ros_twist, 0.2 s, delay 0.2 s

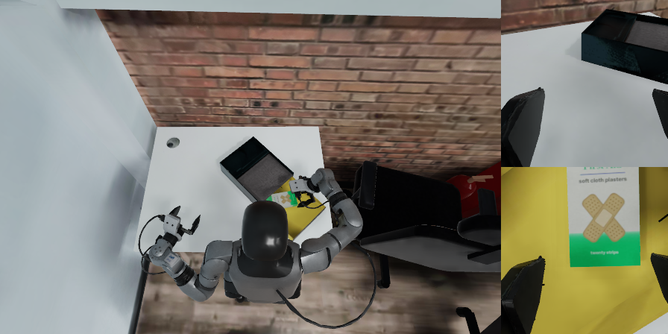R 280 -132 57, -13 45 -89, 97 23 -3, 80. L 158 280 159, 90 -36 -25, -36 -93 3, 80. Camera -133 34 1103, 46 3 -89, 5 -100 -1

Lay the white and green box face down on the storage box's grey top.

right_twist: {linear: {x: 0.006, y: 0.001, z: 0.003}, angular: {x: 0.00, y: -0.01, z: -0.01}}
right_gripper: {position: 0.080}
left_twist: {linear: {x: 0.000, y: 0.000, z: 0.000}, angular: {x: 0.00, y: 0.00, z: 0.00}}
left_gripper: {position: 0.080}
